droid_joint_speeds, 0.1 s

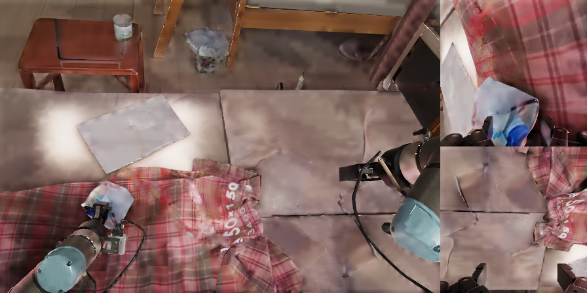R joints 46 -126 111 -95 -71 -42, 376 -422 417, 47 1 -88, -3 100 0, 87. L joints 31 -82 149 -190 -58 -129, 454 146 90, 69 -12 -71, -70 12 -70, 64. Camera -7 1 993, 62 -17 -77, -10 -99 13

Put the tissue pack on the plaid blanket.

[0.00, 0.00, 0.00, 0.00, 0.00, 0.00, 0.00, -0.14, -0.15, 0.13, 0.11, 0.05, -0.16, 0.27]
